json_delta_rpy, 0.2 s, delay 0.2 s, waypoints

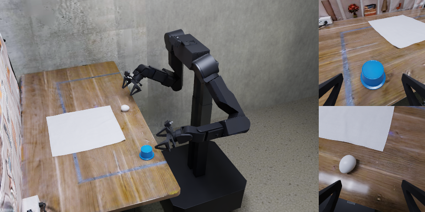R 454 -196 100, 71 14 -69, 22 -97 3, 99. L 460 358 106, 85 -40 -34, -43 -90 -2, 99. Base. Camera 949 1600 1243, -31 -77 -56, -93 37 0

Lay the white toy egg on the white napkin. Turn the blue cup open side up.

{"right": {"position": {"x": 22.3, "y": 56.5, "z": -28.0}, "rotation": {"roll": -0.7, "pitch": 7.3, "yaw": 1.7}}, "left": {"position": {"x": 23.4, "y": -7.3, "z": -23.7}, "rotation": {"roll": -0.6, "pitch": 0.1, "yaw": 0.3}}, "base": {"forward": -0.3, "left": 0.1, "turn_left": 0.0}}
